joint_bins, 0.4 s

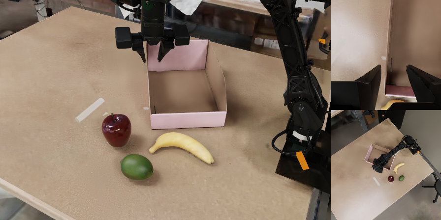R joints 0 117 96 -62 8 51, 420 -25 161, 13 -15 -98, -78 -62 -1, 36. Camera 9 638 607, 38 -68 -63, -87 -49 2

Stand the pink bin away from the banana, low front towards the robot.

124 140 143 123 127 132 111
